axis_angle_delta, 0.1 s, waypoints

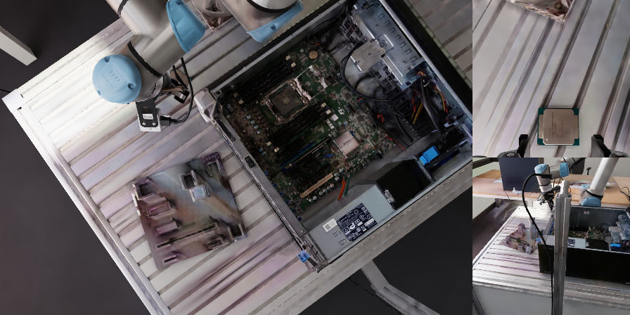R 134 -228 67, -9 23 -97, 92 38 0, 58. Camera 417 -251 1092, -6 4 -100, 58 82 0

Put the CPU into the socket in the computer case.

position: -0.2 0.6 -1.1; rotation: -0.19 -0.12 -0.97 0.8; gripper: 5.9
